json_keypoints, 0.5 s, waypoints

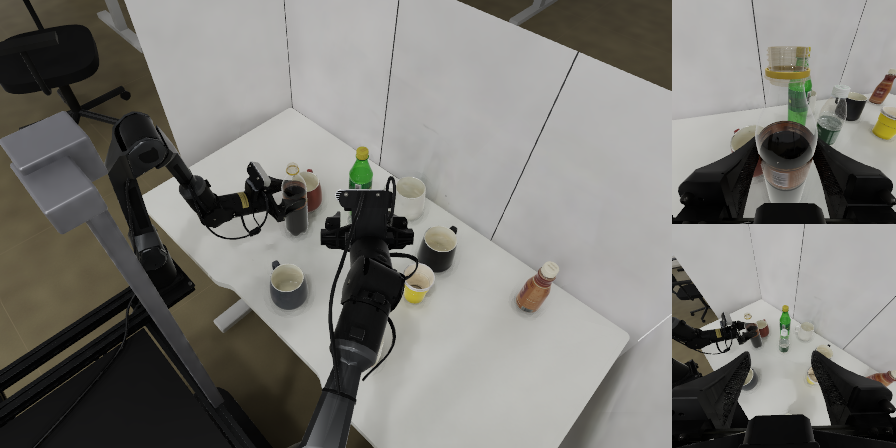R 284 -76 397, 57 66 -48, 76 -66 0, 79. L 355 235 148, 94 -19 -28, -20 -98 0, 62. Camera -75 -410 1010, 41 46 -79, 75 -66 0
{"right": {"points": [215.2, -155.2, 455.1, 246.5, -43.4, 397.1, 321.4, -108.3, 397.0]}, "left": {"points": [242.3, 257.8, 180.6, 347.1, 194.6, 147.7, 363.5, 274.7, 147.5]}}

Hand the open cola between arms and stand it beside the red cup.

{"right": {"points": [215.2, -155.2, 455.1, 246.2, -43.0, 397.1, 321.7, -108.6, 397.0]}, "left": {"points": [240.2, 258.3, 182.0, 341.8, 180.9, 148.2, 364.2, 289.1, 148.4]}}
